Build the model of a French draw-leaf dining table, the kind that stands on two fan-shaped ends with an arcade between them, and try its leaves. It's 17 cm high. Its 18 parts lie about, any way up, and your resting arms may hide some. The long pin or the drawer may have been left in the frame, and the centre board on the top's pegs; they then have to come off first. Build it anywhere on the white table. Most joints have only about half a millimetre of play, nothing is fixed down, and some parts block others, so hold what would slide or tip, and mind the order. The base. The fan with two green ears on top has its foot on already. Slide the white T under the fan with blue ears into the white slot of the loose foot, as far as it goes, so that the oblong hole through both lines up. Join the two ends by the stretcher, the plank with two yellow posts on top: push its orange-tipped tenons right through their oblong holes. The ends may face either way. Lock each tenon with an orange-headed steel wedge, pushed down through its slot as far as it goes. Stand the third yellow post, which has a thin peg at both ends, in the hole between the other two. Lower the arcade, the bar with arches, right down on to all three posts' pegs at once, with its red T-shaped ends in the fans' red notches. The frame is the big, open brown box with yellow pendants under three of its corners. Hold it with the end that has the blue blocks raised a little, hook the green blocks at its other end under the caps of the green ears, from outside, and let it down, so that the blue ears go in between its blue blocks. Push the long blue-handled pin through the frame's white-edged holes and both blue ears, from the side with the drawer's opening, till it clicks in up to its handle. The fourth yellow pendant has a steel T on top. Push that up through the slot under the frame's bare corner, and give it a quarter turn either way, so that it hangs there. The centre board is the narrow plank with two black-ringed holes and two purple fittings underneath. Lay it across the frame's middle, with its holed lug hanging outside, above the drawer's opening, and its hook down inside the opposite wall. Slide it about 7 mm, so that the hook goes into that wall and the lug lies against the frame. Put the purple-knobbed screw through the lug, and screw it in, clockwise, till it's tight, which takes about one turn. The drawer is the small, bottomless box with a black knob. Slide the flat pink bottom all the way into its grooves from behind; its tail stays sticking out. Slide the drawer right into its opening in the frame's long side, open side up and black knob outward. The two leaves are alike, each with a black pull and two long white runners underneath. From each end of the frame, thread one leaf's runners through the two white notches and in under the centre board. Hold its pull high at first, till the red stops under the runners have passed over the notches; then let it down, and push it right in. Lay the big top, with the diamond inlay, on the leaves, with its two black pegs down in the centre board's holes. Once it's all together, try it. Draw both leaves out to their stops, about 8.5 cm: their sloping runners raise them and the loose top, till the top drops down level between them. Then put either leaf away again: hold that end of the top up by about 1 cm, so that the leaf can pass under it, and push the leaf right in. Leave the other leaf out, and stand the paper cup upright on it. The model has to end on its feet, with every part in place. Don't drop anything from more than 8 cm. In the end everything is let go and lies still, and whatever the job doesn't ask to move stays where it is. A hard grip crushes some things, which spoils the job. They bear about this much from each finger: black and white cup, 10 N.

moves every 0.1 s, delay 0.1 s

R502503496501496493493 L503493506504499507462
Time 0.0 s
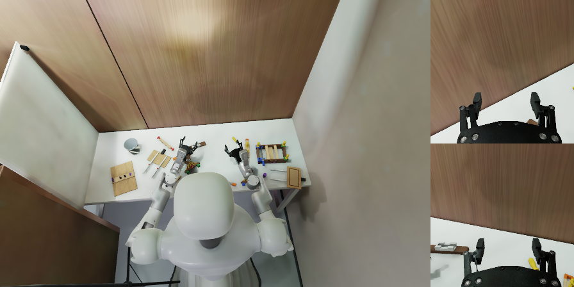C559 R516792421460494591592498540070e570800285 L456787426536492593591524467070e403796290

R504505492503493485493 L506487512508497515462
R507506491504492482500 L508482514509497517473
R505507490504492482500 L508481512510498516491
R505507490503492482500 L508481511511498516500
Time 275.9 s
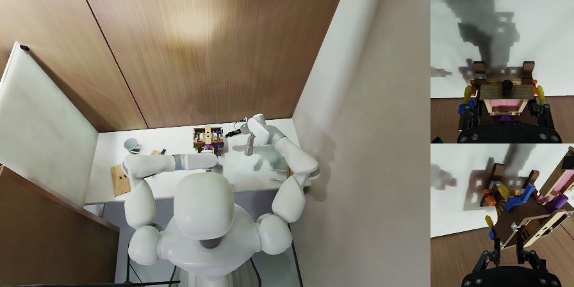C559 R512785428443579525421456457023e583714343 L483799402498587550400500496060e417709342

L500501507
L500502505
L500502506
L500501504
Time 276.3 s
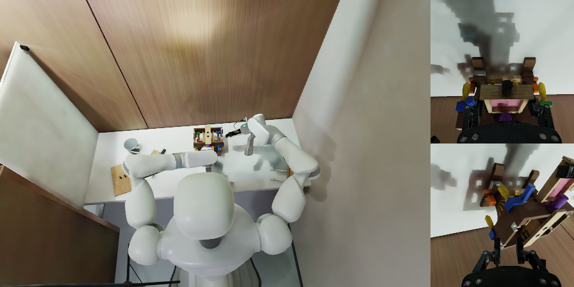C559 R512785428443579525421456457023e583714343 L483799405498587550400500496060e417709342

L500501504
L500502506
L500501505
L500501505e503498500
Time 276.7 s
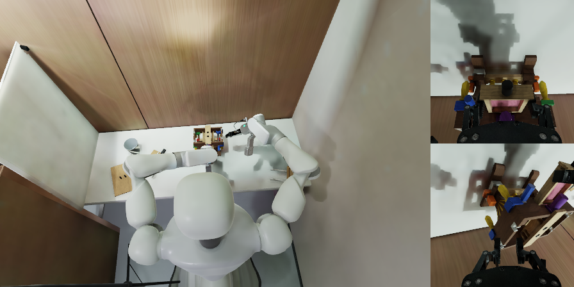C559 R512785428443579525421456457023e583714343 L483799407498587550400500496060e418709343

L500501506
L500500504
hold
hold
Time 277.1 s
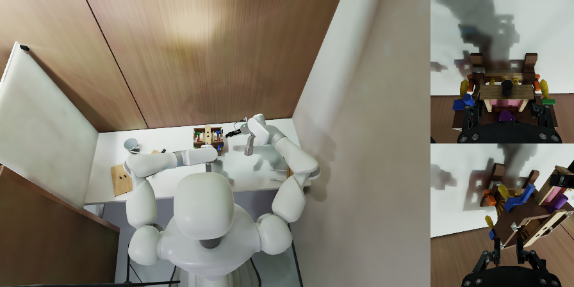C559 R512785428443579525421456457023e583714343 L483799409498587550400500496060e419709343

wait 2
L500500507
L500500514
L500500515
L500501513
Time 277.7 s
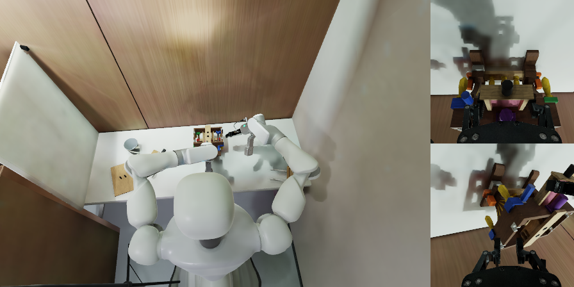C559 R512785428443579525421456457023e583714343 L483799412498587550400500496060e420710343

L500501511
L500501506
L500500505
L500500506499501500490
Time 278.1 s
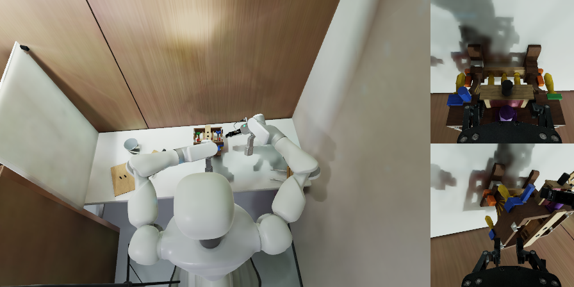C559 R512785428443579525421456457023e583714343 L482799416498587550400500496060e421711344

L500501508e499509502
L500501508e499510502
L500501505
L499500503
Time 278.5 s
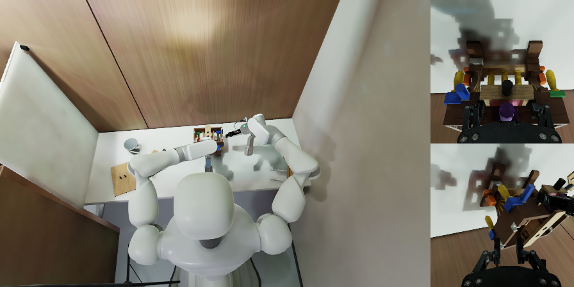C559 R512785428443579525421456457023e583714343 L482799419498587549400500497060e421713344

L500500501
hold
hold
R511504493498508499500 L500501500500500500514
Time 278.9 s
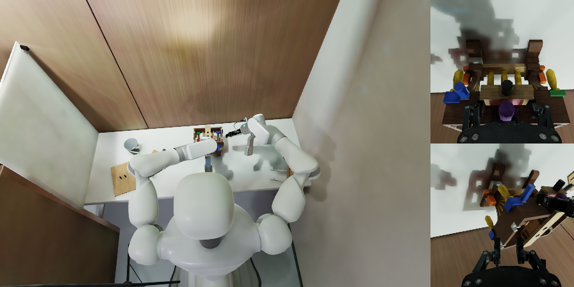C559 R512785428443579525421456457023e584714342 L482799419498587549400500497060e421713344

R521509486496516499500 L500501500500500500511
R527511481494518499500 L500490494500500500509
R526511480494518498500 L500480489
R526510480494518498500 L500484486509500500500
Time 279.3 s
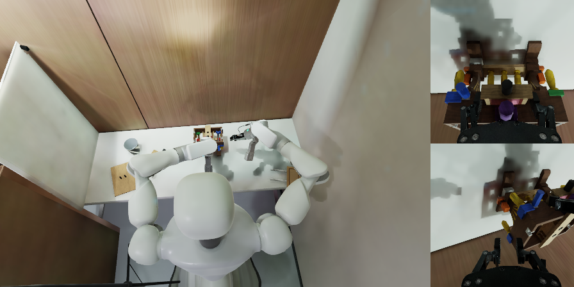C559 R520788424451581532413456479023e591713337 L482797417498587549400500497069e421713344

R525511479494518498500 L499494485516499500500
R526511481494518498500e520508482 L499504480515500501460
R525511480494518498500e519511483 L499505483515501501460
R524511480494518499500 L499509486512501501460
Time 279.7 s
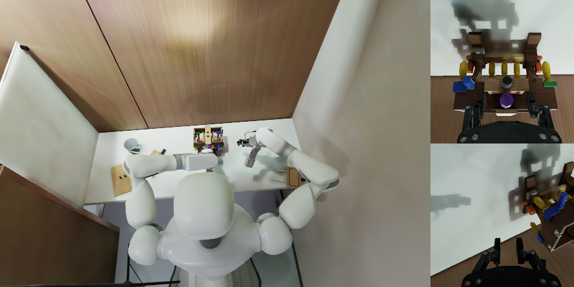C559 R532792417464586537409459507023e599713330 L483794412497575566400500495049e418709343

R524511479494517499500 L499512488508500501461
R525510481494518498500 L499514491506500500473
R525511480494518498500 L499515492505501500489
R525511480494518498500e512511486 L499516492504500501500
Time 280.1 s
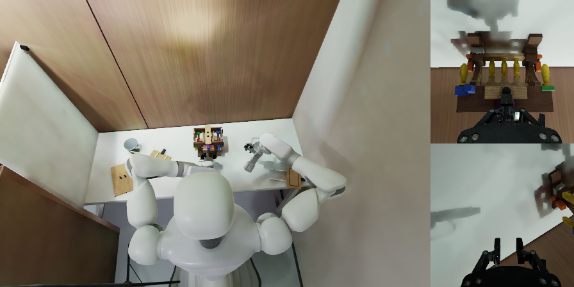C559 R542797410477590538414463535023e604716324 L483798409497565576400501496000e420711343

R526511480494518498500e511513487 L500516492504500501500
R523512480494518499500 L500510500
R524512480494518499500 L499505508
R525512479494518498500 L499501514
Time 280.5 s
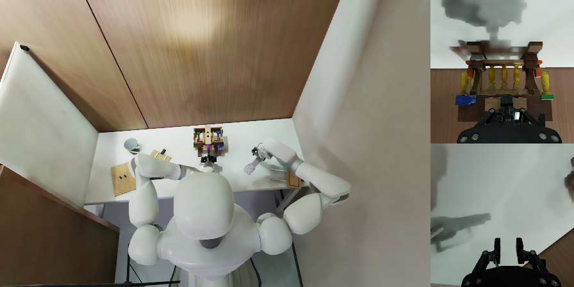C559 R553801403490593535426469560023e608719319 L483802408497562579400500496000e422714345

R525511480494518498500 L499501513
R524510480494518499500 L499501513
R525511480494519499500 L500501513
R525511480494518498500 L500501509
